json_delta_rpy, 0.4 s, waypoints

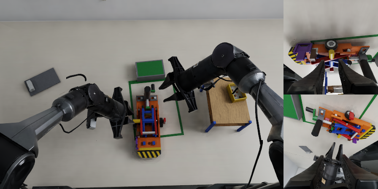R 297 -78 192, -4 60 -80, -94 -30 -17, 35. L 256 37 87, 1 -49 -87, 100 1 1, 27. Camera 3 3 850, 41 -1 -91, -2 -100 0

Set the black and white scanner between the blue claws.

{"right": {"position": {"x": 55.5, "y": -50.1, "z": -19.9}, "rotation": {"roll": -16.4, "pitch": -8.2, "yaw": 3.2}, "grip": 0.46}, "left": {"position": {"x": 0.2, "y": -0.1, "z": 0.2}}}
